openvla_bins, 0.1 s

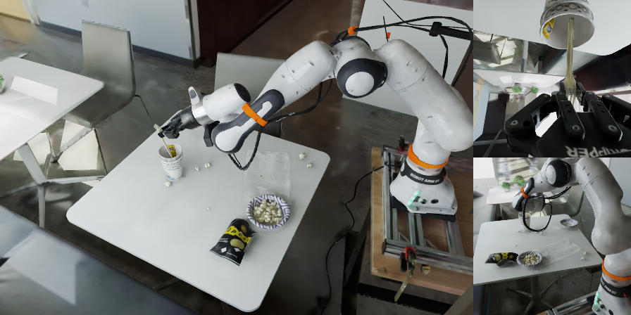R -258 -89 1250, -80 33 49, -16 67 -72, 23. Camera 997, 0 -74 -67

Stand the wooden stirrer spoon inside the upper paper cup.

128 134 133 127 128 128 0
